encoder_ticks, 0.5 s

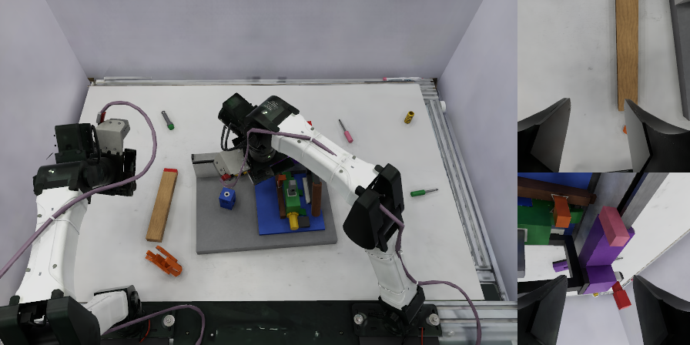R joints 48 122 123 -80 15 -70, 352 -35 184, 32 -3 -95, 85 44 28, 65. L joints 8 65 60 -49 10 14, 275 326 184, 60 -8 -79, -15 -99 -1, 54. Camera -168 9 954, 52 0 -86, -1 -100 0
2595,3439,3451,1142,2217,1249,65,2138,2792,2733,1494,2160,2210,54

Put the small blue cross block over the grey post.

2704,3530,3528,1086,2297,1153,66,2188,2768,2757,1467,2202,2256,54
